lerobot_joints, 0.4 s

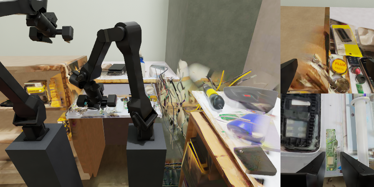R joints 58 100 46 -24 22 58, 214 16 26, 42 -4 -91, -4 -100 2, 18. L joints 1 69 75 -44 0 -1, 354 215 336, 79 1 -62, 3 -100 1, 86. Camera -431 -188 465, 88 0 -48, 0 -100 0
{"right_j1.pos": 58.4, "right_j2.pos": 100.1, "right_j3.pos": 45.8, "right_j4.pos": -24.1, "right_j5.pos": 22.2, "right_j6.pos": 58.4, "right_grip.pos": 21, "left_j1.pos": 0.9, "left_j2.pos": 69.3, "left_j3.pos": 75.2, "left_j4.pos": -43.8, "left_j5.pos": -0.1, "left_j6.pos": -1.1, "left_grip.pos": 100}

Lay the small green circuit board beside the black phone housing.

{"right_j1.pos": 57.7, "right_j2.pos": 88.3, "right_j3.pos": 50.3, "right_j4.pos": -39.4, "right_j5.pos": 21.7, "right_j6.pos": 56.0, "right_grip.pos": 21, "left_j1.pos": 0.9, "left_j2.pos": 69.3, "left_j3.pos": 75.2, "left_j4.pos": -43.8, "left_j5.pos": -0.1, "left_j6.pos": -1.1, "left_grip.pos": 100}
